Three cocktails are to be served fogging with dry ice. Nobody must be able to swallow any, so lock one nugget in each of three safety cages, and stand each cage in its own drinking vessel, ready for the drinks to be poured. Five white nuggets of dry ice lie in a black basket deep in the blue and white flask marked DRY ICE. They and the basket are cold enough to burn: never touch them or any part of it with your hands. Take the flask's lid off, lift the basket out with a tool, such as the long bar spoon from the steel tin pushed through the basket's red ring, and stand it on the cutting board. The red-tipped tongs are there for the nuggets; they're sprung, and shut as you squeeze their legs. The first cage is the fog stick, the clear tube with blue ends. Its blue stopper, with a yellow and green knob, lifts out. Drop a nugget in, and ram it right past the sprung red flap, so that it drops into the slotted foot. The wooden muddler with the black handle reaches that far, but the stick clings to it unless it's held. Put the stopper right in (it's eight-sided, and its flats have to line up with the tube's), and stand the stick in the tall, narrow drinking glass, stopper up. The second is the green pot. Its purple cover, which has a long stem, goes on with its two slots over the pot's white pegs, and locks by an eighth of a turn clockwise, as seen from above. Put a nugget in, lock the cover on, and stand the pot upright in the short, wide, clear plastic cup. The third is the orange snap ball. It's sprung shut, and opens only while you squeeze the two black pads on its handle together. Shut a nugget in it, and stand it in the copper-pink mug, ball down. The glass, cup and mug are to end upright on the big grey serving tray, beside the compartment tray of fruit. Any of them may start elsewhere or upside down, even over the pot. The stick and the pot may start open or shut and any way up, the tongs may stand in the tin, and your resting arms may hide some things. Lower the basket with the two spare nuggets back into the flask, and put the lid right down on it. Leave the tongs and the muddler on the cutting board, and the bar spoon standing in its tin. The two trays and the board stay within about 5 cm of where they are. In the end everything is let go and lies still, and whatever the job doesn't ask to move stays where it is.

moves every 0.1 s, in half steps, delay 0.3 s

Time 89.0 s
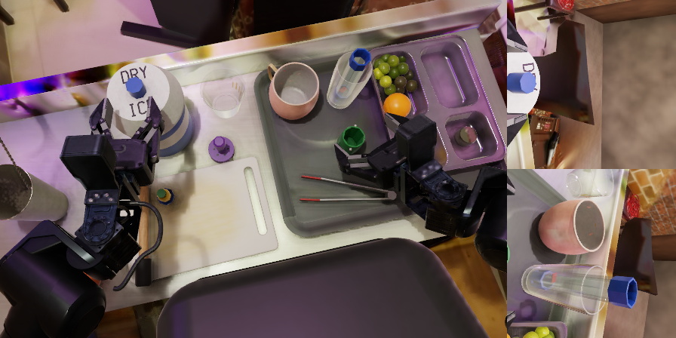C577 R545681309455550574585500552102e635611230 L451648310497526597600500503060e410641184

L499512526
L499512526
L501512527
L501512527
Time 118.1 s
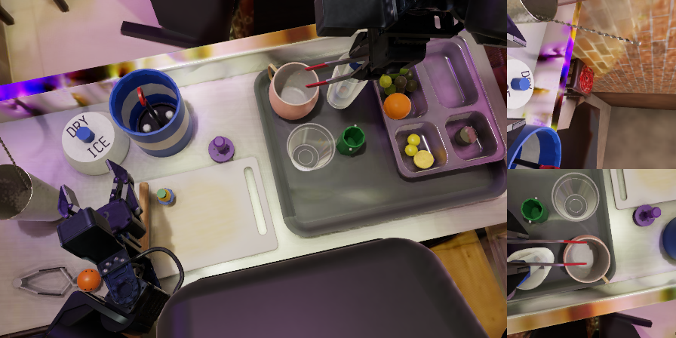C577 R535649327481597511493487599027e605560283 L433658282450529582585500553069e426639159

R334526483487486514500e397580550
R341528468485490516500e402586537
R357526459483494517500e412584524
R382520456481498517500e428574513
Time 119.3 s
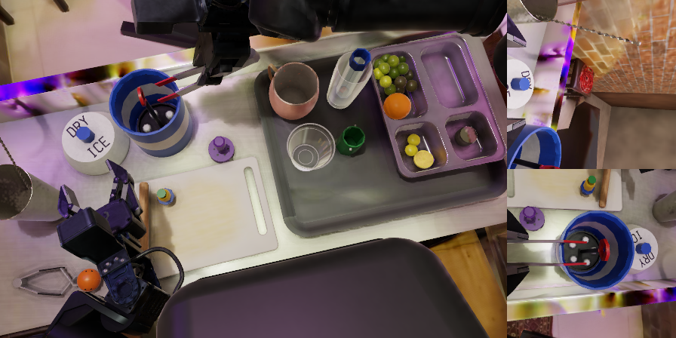C577 R478654323464593494481499598027e569587299 L433658282450529582585500553069e426639159

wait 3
R494510497
R489516494
R485522491
R483522491
R483520491
R479518492
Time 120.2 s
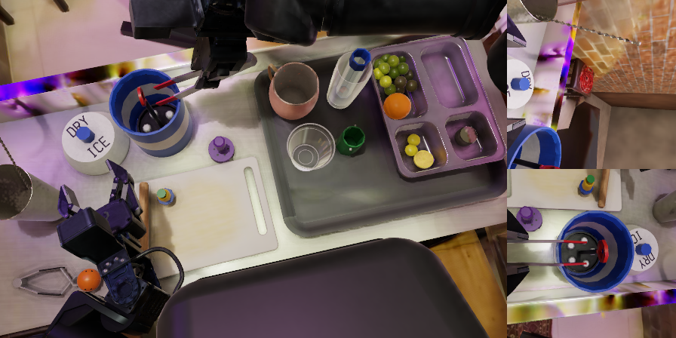C577 R477657322464593493481500598027e567588299 L433658282450529582585500552069e426639159

R477516494
R483510495
R482508497
R482510499
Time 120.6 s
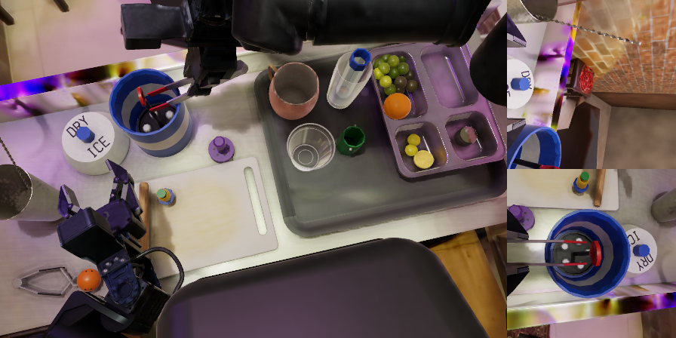C577 R472660320464593493481500598027e564590298 L433658282450529582585500552069e426639159

R486508497
R496504497
R500502500500500500490
hold
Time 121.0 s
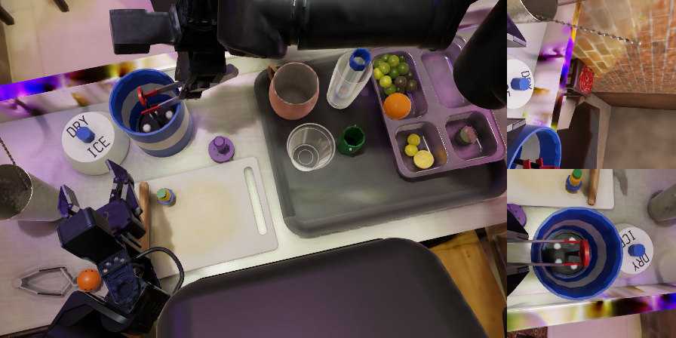C577 R469662320464593493481500598027e561591298 L433658282450529582585500552069e426639159

R500500500500500500482
R500500500500500500485
R500500500500500500490
R500500500500500500491
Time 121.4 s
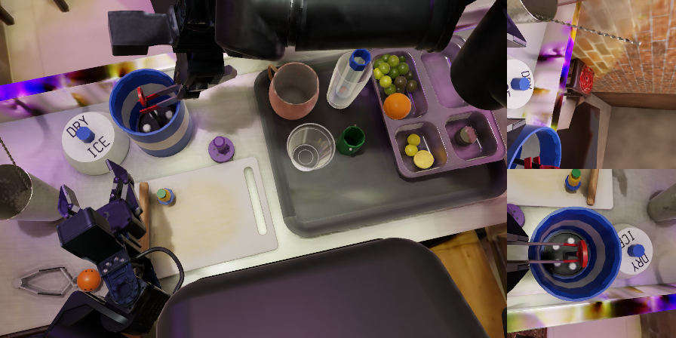C577 R469662320464593493481500598017e560591298 L433658282450529582585500552069e426639159

R500500500500500500491
R500494500
R500486500
R500460500
R498434500
R497412504
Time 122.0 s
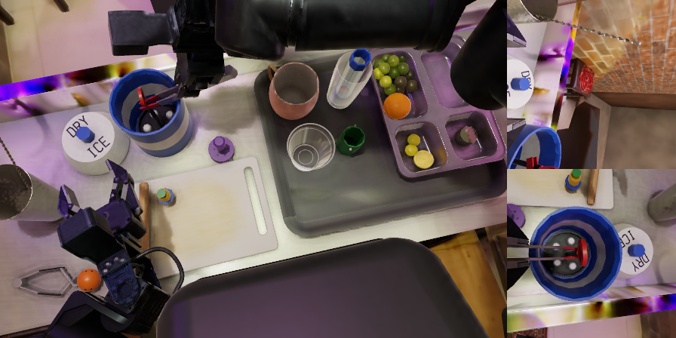C577 R470661320465593493481500598016e560590298 L433658282450529582585500552069e426639159

R499404506
R497400506
R497400506
R497400504
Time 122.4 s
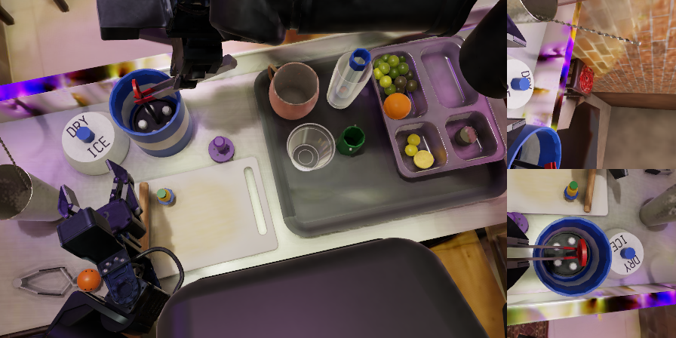C577 R470647319465593492481501598016e560583299 L433658282450529582585500552069e426639159

R495400503
R497420504
R497438504
R498468502e501468494
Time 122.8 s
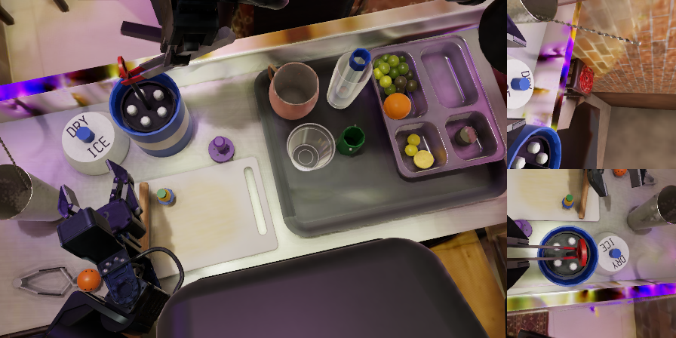C577 R470629319465593492481501598016e560573298 L433658282450529582585500552069e426639159

R498486502e503478496
R501496504
R500496502
hold
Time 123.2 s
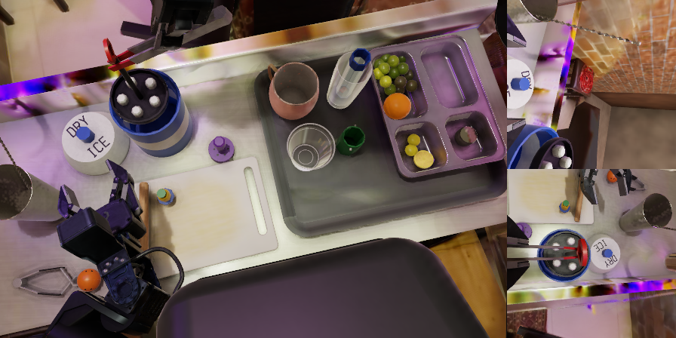C577 R469622319465593493481500598016e559567297 L433658282450529582585500552069e426639159

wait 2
R505496495502494502490e512502502
R517496477499480506490e538510503
R540496450499460506490e568518505
R564502430499446504490e587524502
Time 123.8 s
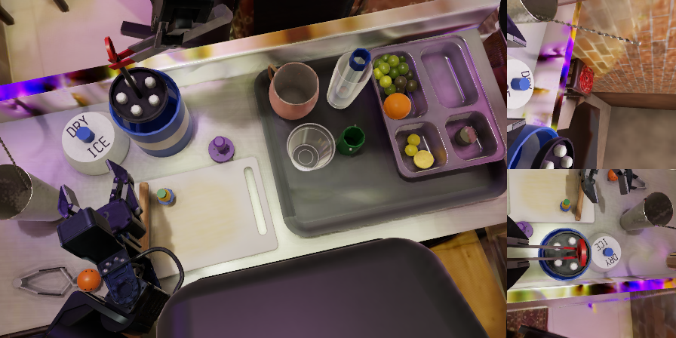C577 R469621319464593493479499598016e562567297 L433658282450529582585500552069e426639159

R580506419500444498490e592526497
R583508428501452494490e581524493
R558506450501468496490e554516492
R528504481500486498490e527508495
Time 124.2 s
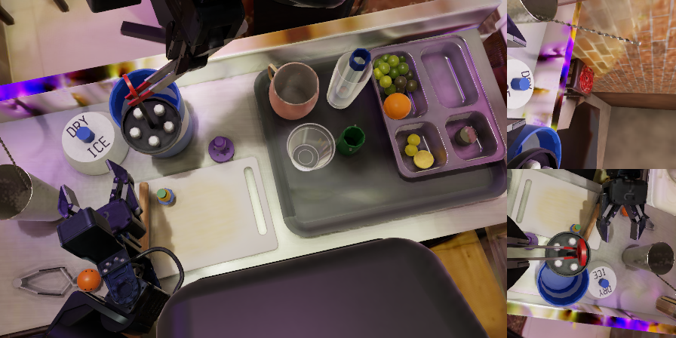C577 R480621306467593480447499585016e573570298 L433658282450529582585500552069e426639159

R509502498
hold
hold
hold
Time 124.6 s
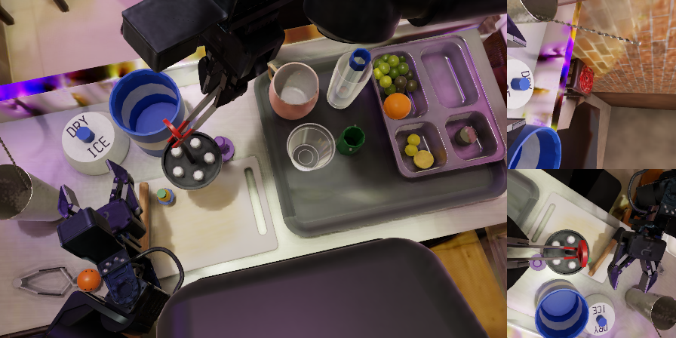C577 R487621300473593476435500576016e582572297 L433658282450529582585500552069e426639159

R500510500500498502490e504510501
R496530499499490504490e504528503
R497560495499478504490e504552503
R502590488498470502490e506572501
R512610478496464499490e507586497
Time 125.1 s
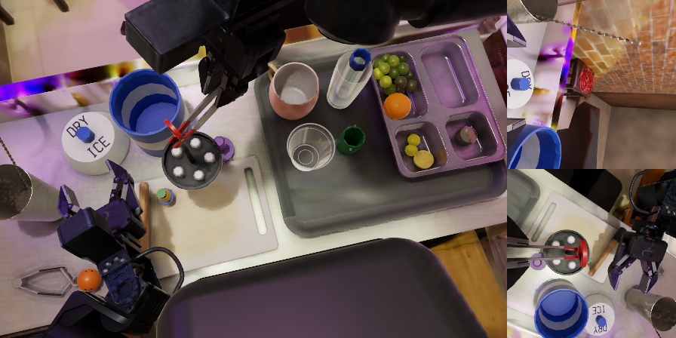C577 R487623300472593476432498573016e582576297 L433658282450529582585500552069e426639159

R520618469496462497490e510588492
R527614464497466495490e510582488
R527594464497472495490e509566485
R519562473496482497490e506542489
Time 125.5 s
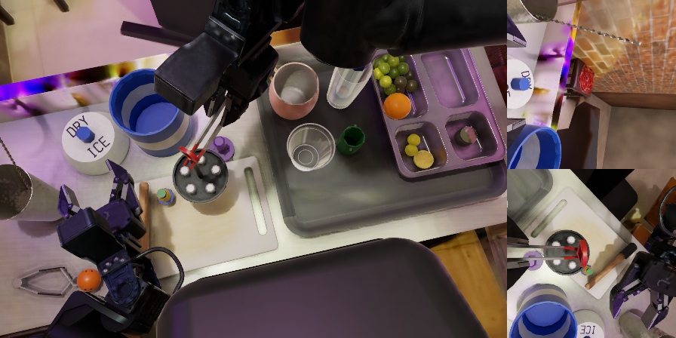C577 R488642298478593471415497553016e583588296 L433658282450529582585500552069e426639159

R510528488496494497490e503518494
R504506499
R500500502
hold
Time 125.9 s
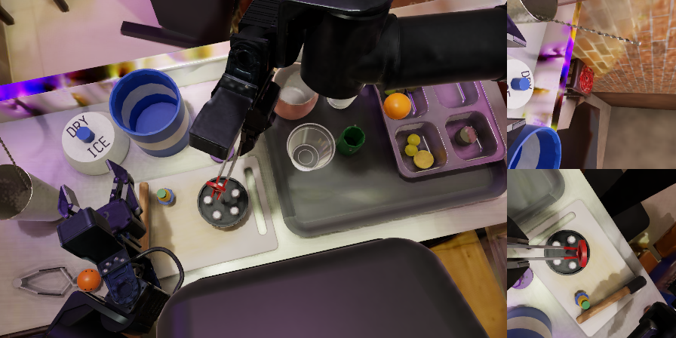C577 R492655292485593467409499541016e584598295 L433658282450529582585500552069e426639159

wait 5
R498512500
R500524502
R500524500
R500524500
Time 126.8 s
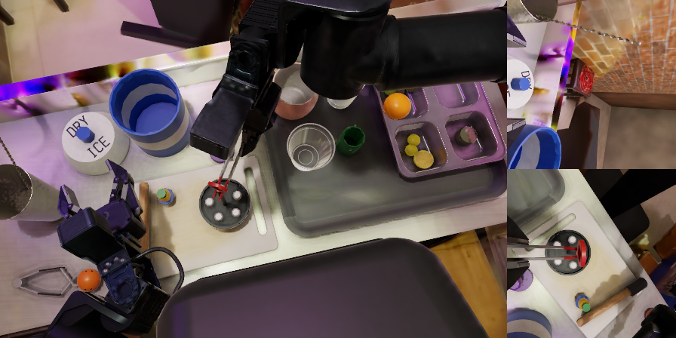C577 R492656293485593467409500541016e584599294 L433658282450529582585500552069e426639159

R498528502
R500520500
R500508498
R500502498500500502514
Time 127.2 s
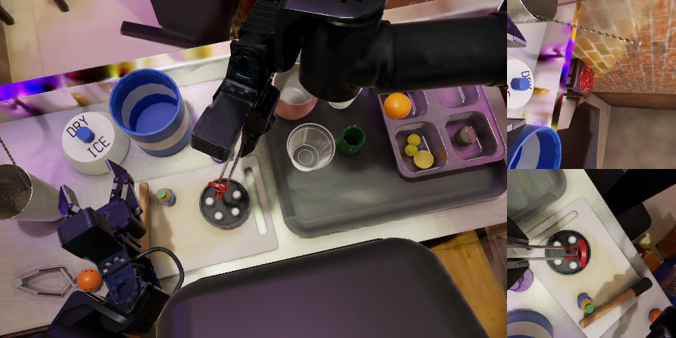C577 R492661294485593467409500541016e584600294 L433658282450529582585500552069e426639159

R500502498500500502506
hold
hold
hold
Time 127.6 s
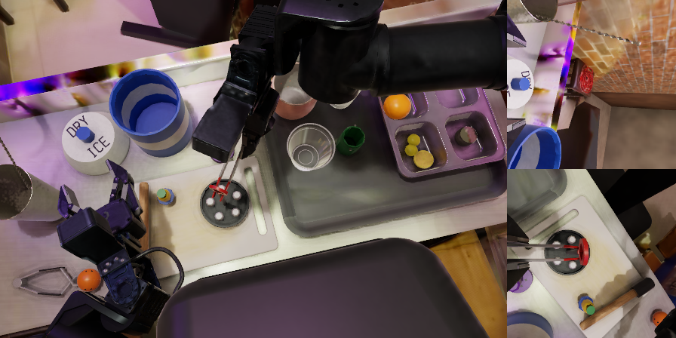C577 R492662293484593467409499541026e584601294 L433658282450529582585500552069e426639159

hold
R502492509500500500506
R507484518
R513474531
R515466537
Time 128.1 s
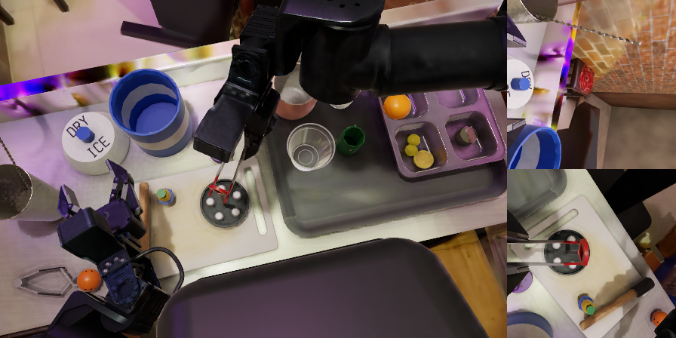C577 R492662293484593467409499541026e584601294 L433658282450529582585500552069e426639159

R513452539
R509442538502500500500
R492432543511492498500
R477428549519486497500
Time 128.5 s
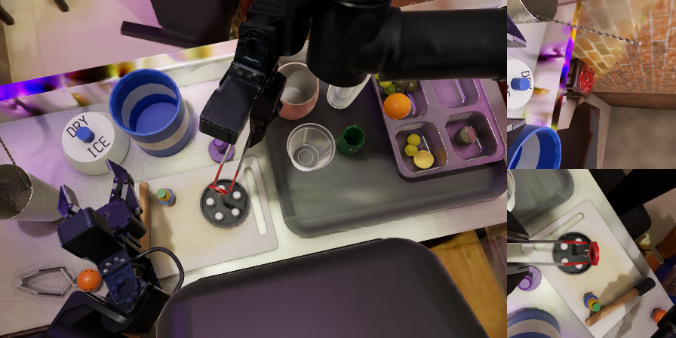C577 R495655299485593466409500541026e585598295 L433658282450529582585500552069e426639159

R468440541519486497500
R474456532515490497500
R485478517509496498500e480468507
R495490507e493476503
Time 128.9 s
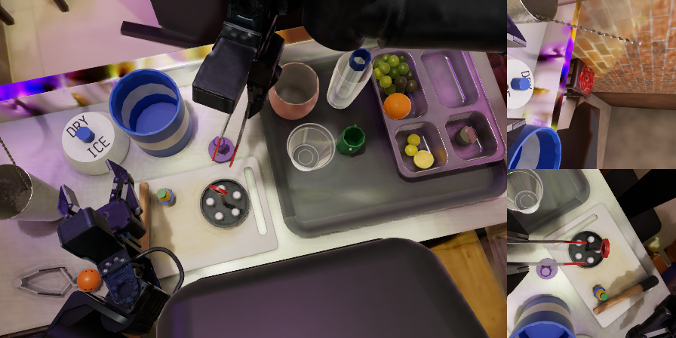C577 R492643307488596474406498534026e582592296 L433658282450529582585500552069e426639159

R501498504
hold
hold
hold
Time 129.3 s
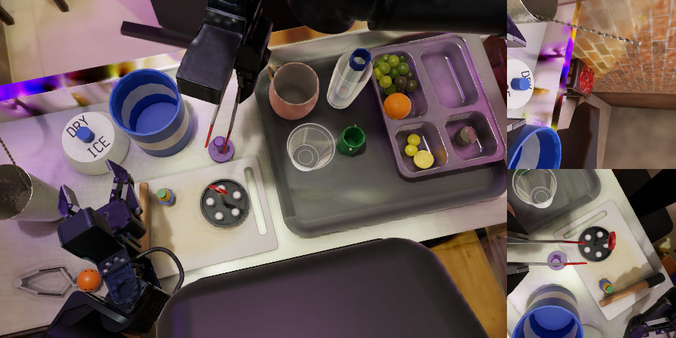C577 R490640309490597477405498532026e579587298 L433658282450529582585500552069e426638159

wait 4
L504500503502504500500e496498501
L517502509502510500500e482496507
L532506516502520502500e467492514
L548506525504532503500e451486523
L558510525504540503500e435480531
L565516520503546505500e426470537
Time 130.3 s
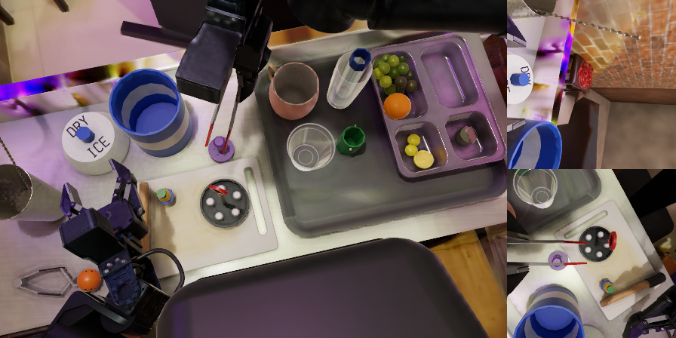C577 R490640309490597477405498532026e578587298 L437658284456527585589500546069e422637161

L567524510501550508500e419460544
L563534500498554510500e413450551
L555540488496558511500e411436555
L540548473491558515500e414422557
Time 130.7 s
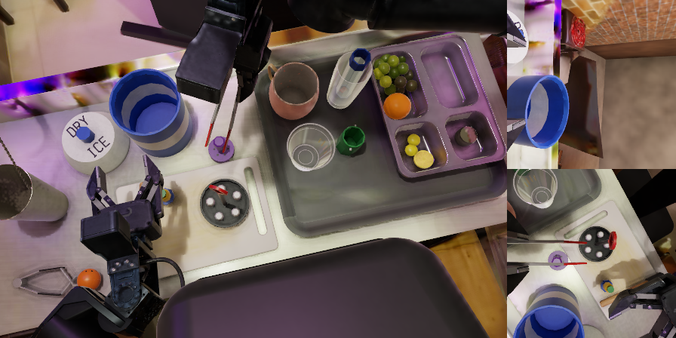C577 R490640309490597477405498532026e578587298 L450661288485525596599502515069e408631168

L517554461487556516500e420410558
L493556450484554519500e428400558
L466554443484550521500e438388558
L440548438481546523500e451382554
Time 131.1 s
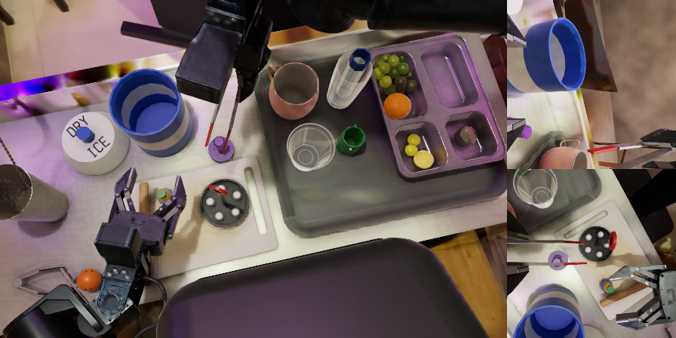C577 R490640309490597477405498532026e578587298 L460670283523530592596509473069e392616178

L416540438479542525500e465376546
L399526441479536527500e478376541
L384512444479528527500e490378533
L384500444479524525500e501386529
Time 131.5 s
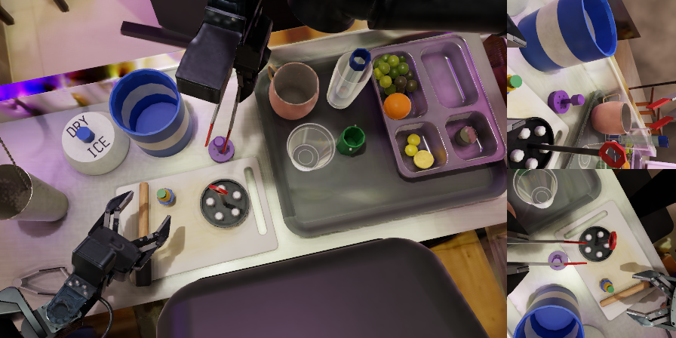C577 R490640309490597477405498532026e578587298 L451680270548547574578515440069e381593189

L384488448481518523500e509394520
L390476455484514521500e516406515
L401472461486512520500e519418510
L420472471491508517500e517436505
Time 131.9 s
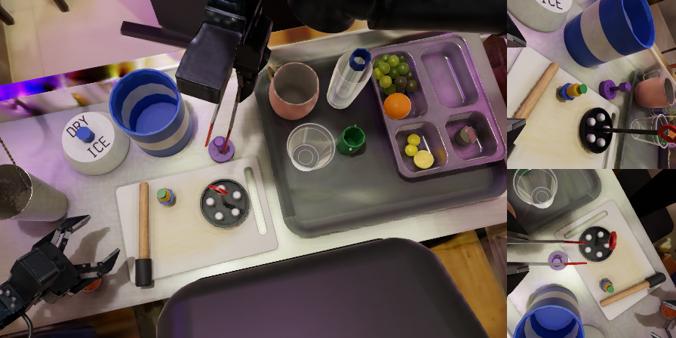C577 R490640309490597477405498532026e578587298 L428680258551565557563517424069e380571195

L441478479494504511500e514456503
L464486487495502505500e510474502
L484494497e504488501
L496498501
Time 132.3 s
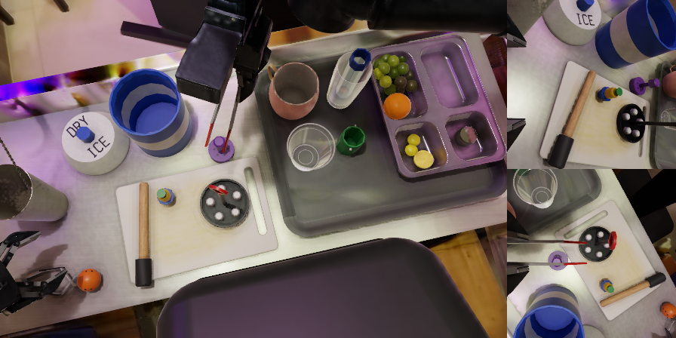C577 R490640309490597477405498532026e578587298 L412675251547574548556517419069e383558196

hold
hold
hold
L500500498500504502500e501500496
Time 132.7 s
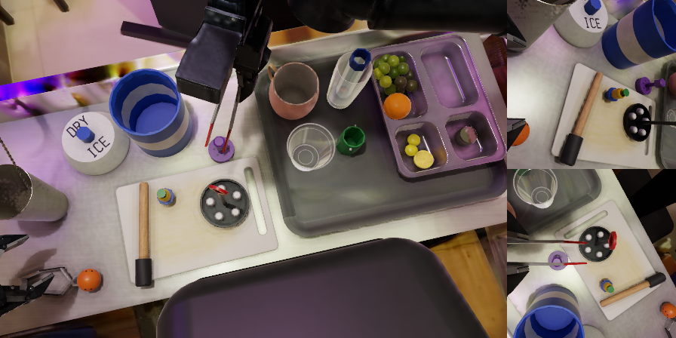C577 R490640309490597477405498532026e578587298 L411674251546575547556517419069e383556196

L502508488497514504500e499508484
L503520474491526504500e496522469
L498528469488536508500e493536460
L487534471488542512500e491544460
L476538477485540516500e492552464
L466538486484538519500e493552472
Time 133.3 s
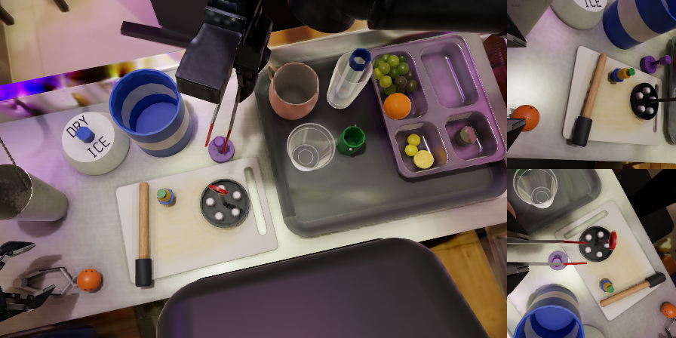C577 R490640309490597477405498532026e578587298 L411678244551580532538512408069e383559192

L462530497486532520500e493548482
L464522506491522517500e496538491
L476512508496512511500e497524495
L491504506499506504500e498512498
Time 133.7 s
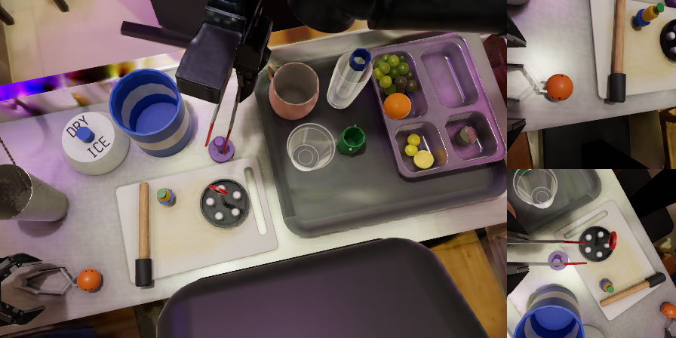C577 R490640309490597477405498532026e578587298 L405686239546589506509502400069e381568186

hold
hold
hold
hold
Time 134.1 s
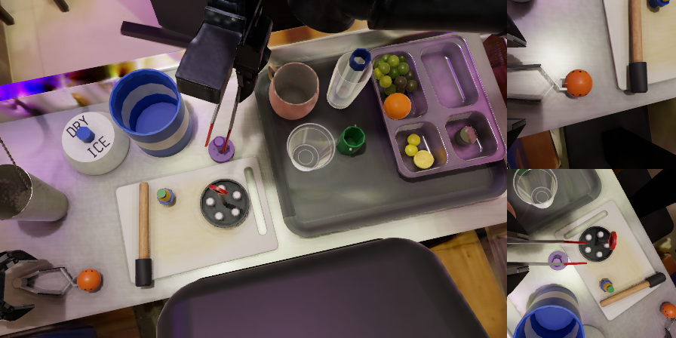C577 R490640309490597477405498532026e578587298 L402687240542591502503500400069e381572185

L500512498
L500522498
L502528498498498500500
L502530498
L500532498
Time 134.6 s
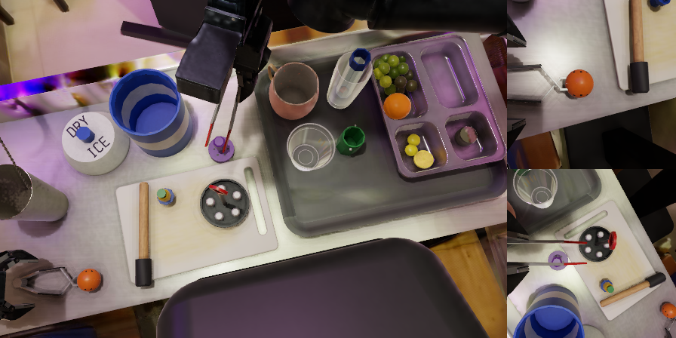C577 R490640309490597477405498532026e578587298 L402689240542591502503501400069e381574186

L501524496
L501524496
L500528498
L501532496
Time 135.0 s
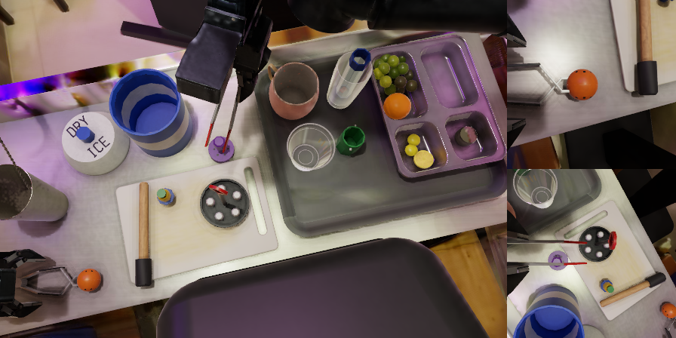C577 R490640309490597477405498532026e578587298 L402695240542591502503500400069e380578187

L501524496
L501524496
L502528498
L503522496
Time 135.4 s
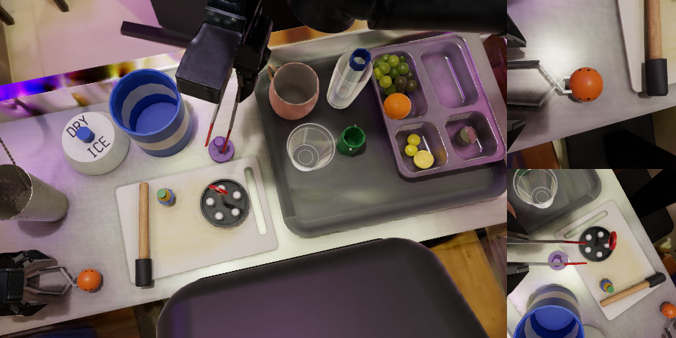C577 R490640309490597477405498532026e578587298 L403700240542591501503500400069e380582189

L501512496
L498504498
L498502498500498500474
L498502498500498500474
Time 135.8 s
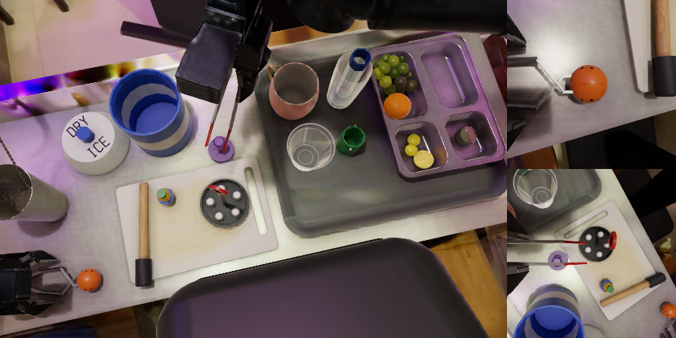C577 R490640309490597477405498532026e578587298 L403703240542591501504500400069e380585189

L499502496500498500482
L501502496500500500495
L499502496
L499502496
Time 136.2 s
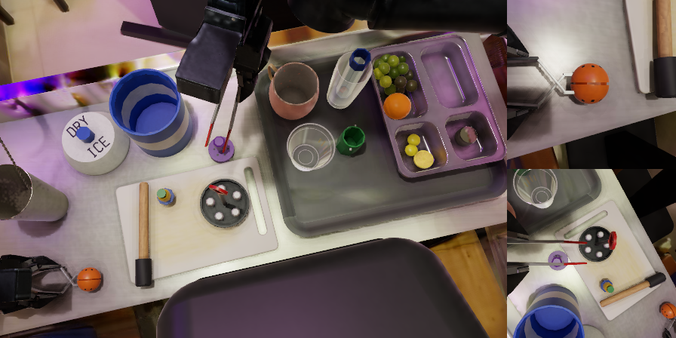C577 R490640309490597477405498532026e578587298 L403703240542591502504501400047e380585189

L499502496
L501492496498500500507
L501482496
L507450497502500500500
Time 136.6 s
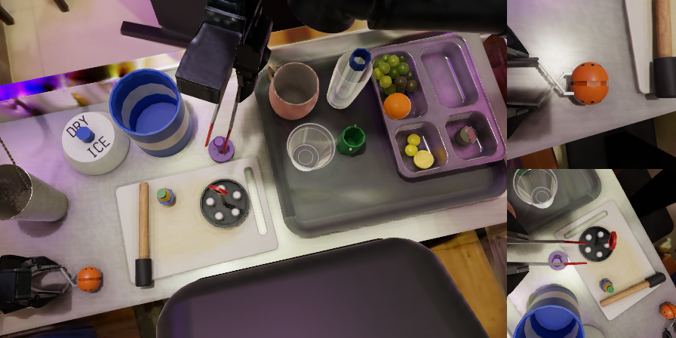C577 R490640309490597477405498532026e578587298 L403703240542591502504501400047e380584189

L510422500506502499500
L531416496517506497500
L553422487525512497500
L570426474527516495500
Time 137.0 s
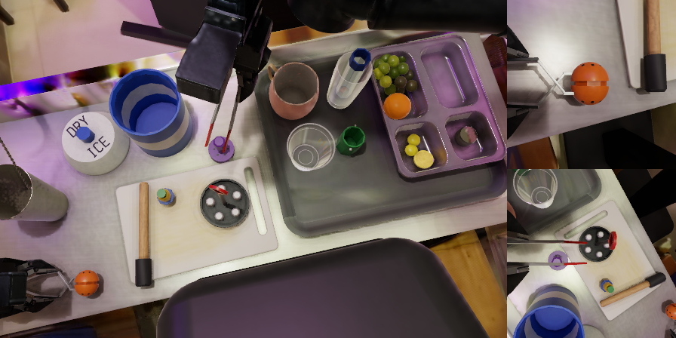C577 R490640309490597477405498532026e578587298 L404695238543590502503501400047e380577187

L572428473530514493500
L557444478521510494500
L542460483515508495500
L521480494509504498500
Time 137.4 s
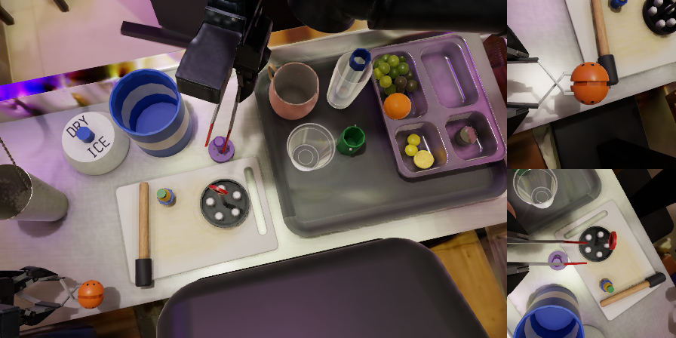C577 R490640309490597477405498532026e578587298 L416680235546587517494522403047e384563182

L509492498
hold
hold
hold
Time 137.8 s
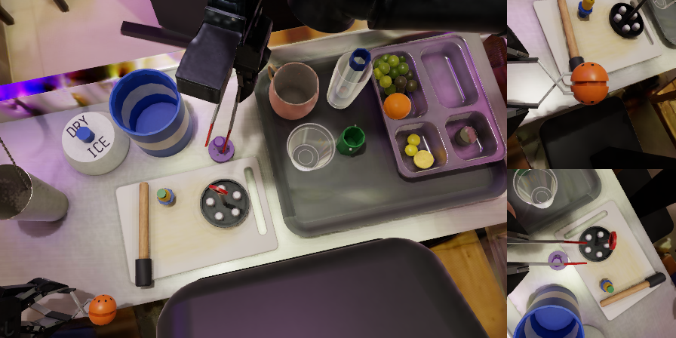C577 R490640309490597477405498532026e578588298 L421675233549585520491528404047e386557179

R498508500502496500500e498506500
R491534496510486500500e488518500
R479568492519474497500e474536499
R471592478523464494500e462550497
R465604467525458495500e456560494
R465602459525454495500e457562490
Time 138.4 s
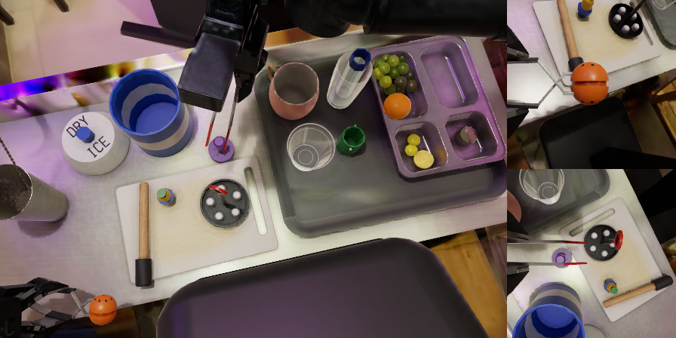C577 R488646310492599485403496522026e576591297 L421675233549585521492528404047e386557179

R468592455521456496500e461558489
R473574458517464497500e470548488
R485548471509478498500e481532490
R493522482502492500500e493514495
